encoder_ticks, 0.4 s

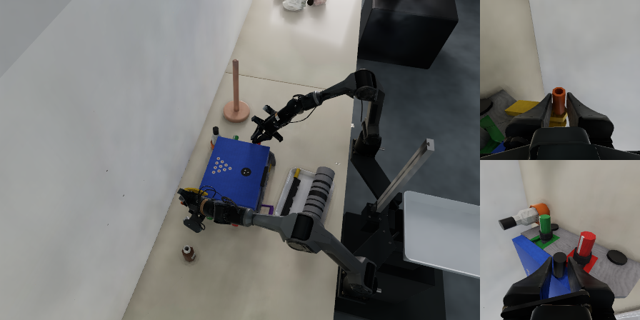R joints 9 104 -63 53 15 46, 455 -172 124, 61 31 -73, -76 0 -65, 21. L joints -9 136 -113 -39 21 -56, 642 175 143, 77 -31 -56, 59 -1 81, 21. Camera 316 639 1234, 13 -52 -84, -97 -25 0
2155,3231,1336,2652,2221,2569,21,1946,3592,761,1599,2289,1409,21

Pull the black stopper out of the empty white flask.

2156,3235,1337,2639,2218,2588,40,1947,3589,768,1591,2288,1408,40
